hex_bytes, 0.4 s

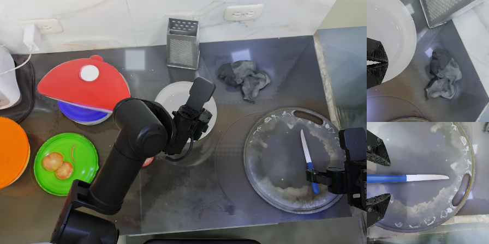R 383 955 159, -3 95 30, 100 0 10, 49. L 58 938 329, 29 82 50, 86 0 -51, 0. Camera 1022, 0 95 30, 100 0 0

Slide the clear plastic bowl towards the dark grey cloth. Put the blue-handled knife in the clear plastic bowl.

7DC7FC8BD8048217E69FB7EA7F5858800800800FFF
